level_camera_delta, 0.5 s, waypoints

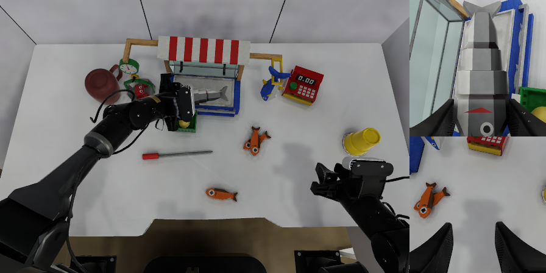R 284 586 115, -9 70 71, 99 12 0, 38. L -51 647 323, 48 69 54, 9 58 -81, 46. Camera 757, 0 95 31, 100 0 0

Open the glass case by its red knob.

R500500500500500500501 L502516528500500500489
